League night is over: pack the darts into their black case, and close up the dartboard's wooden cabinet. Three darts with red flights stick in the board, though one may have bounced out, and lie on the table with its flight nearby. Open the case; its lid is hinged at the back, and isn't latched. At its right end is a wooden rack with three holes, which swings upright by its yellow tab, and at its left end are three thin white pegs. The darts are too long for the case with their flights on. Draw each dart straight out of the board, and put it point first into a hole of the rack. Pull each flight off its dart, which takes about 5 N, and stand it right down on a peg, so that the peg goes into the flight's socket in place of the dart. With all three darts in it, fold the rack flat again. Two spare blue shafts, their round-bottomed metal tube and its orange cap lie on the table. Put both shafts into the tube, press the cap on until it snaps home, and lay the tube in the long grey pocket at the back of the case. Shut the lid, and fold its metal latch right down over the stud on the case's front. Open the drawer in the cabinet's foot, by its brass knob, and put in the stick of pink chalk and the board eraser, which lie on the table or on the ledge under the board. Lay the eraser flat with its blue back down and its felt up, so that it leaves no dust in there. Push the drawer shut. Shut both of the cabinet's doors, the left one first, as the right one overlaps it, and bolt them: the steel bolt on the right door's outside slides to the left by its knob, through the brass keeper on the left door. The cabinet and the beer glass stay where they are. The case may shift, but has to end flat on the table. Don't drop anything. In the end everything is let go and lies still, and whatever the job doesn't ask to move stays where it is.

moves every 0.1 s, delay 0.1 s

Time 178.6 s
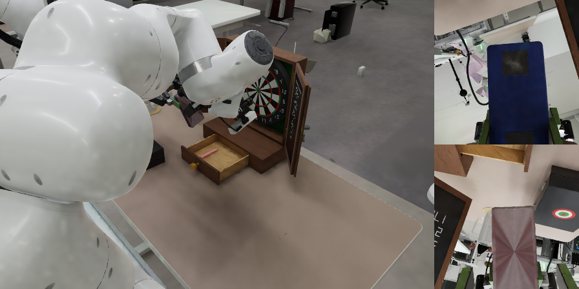C535 R489613457463569562432526431072e461540314 L481613465573524436568475569051e341543453

R493518515
R496512513
R497508510
R495509509
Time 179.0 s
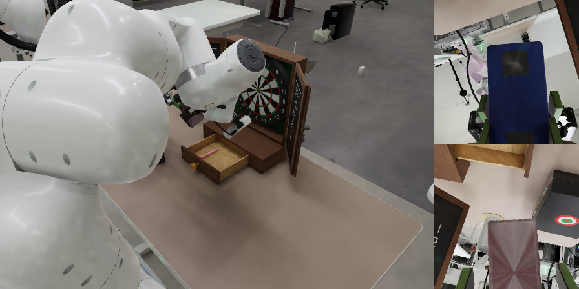C535 R486619462464570562432525432072e463540319 L481613464573524436568474569051e341543453

R497508508
R499503505
R499503505
R497504506
